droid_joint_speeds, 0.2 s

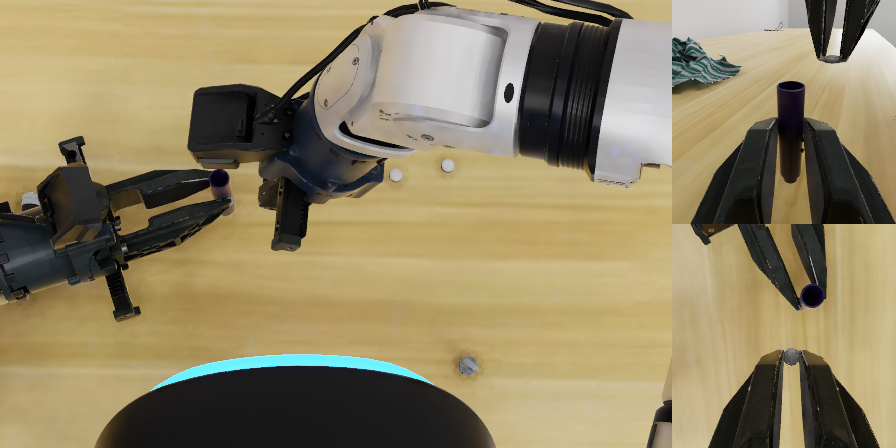R joints -88 -34 85 -3 81 56 17, 248 30 108, 0 37 -93, 100 -7 -3, 8. L joints -10 34 -35 34 -43 -35 -64, 259 71 70, 33 -94 1, -94 -33 0, 13. Camera 0 1 842, 30 -1 -95, 1 -100 1

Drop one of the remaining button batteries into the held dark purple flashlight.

[-0.02, 0.15, 0.00, 0.16, -0.01, 0.01, 0.02, 0.96, 0.00, 0.01, -0.01, -0.02, -0.01, 0.01, 0.02, 1.00]
